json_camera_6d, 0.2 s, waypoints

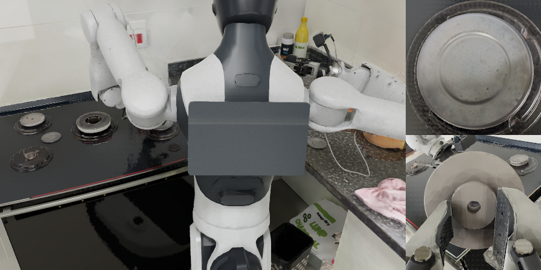R 277 -242 1355, -93 -26 27, 35 -34 87, 28. L -180 -79 1592, 63 30 71, 54 49 -68, 119. Camera 856, 0 -84 -55
{"right": {"position": [0.277, -0.242, 1.355], "rotation": [0.134, -0.902, -0.410, 0.351, -0.344, 0.871], "gripper": 0.028}, "left": {"position": [-0.180, -0.079, 1.592], "rotation": [0.551, -0.822, -0.145, 0.544, 0.486, -0.685], "gripper": 0.119}}

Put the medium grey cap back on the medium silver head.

{"right": {"position": [0.277, -0.242, 1.355], "rotation": [0.134, -0.902, -0.410, 0.351, -0.344, 0.871], "gripper": 0.000}, "left": {"position": [-0.180, -0.076, 1.595], "rotation": [0.551, -0.822, -0.147, 0.543, 0.486, -0.684], "gripper": 0.120}}
